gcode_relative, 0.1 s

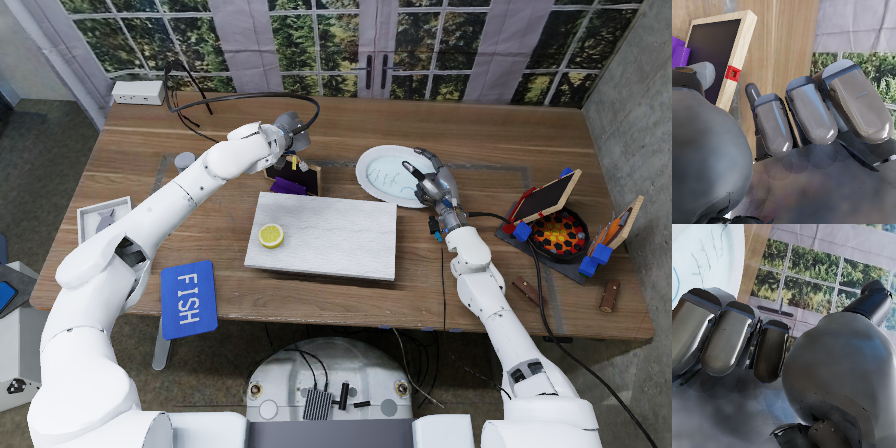R 664 -199 136, 49 86 9, -76 38 53, 95, tips -71 -105 234, -75 -221 233, -25 -143 134, -4 -144 128, 9 -151 122. L 699 115 129, 35 54 -76, 88 -46 8, 34, tips -83 137 223, -81 178 223, -40 140 131, -21 144 128, -4 149 121. Camera -2 -2 986, 50 -2 -86, -1 -100 1

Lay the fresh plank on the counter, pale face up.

T2 G91 G1 X1.4 Y1.4 Z-2.3 A0.0 B0.0 C0.0 S35.7
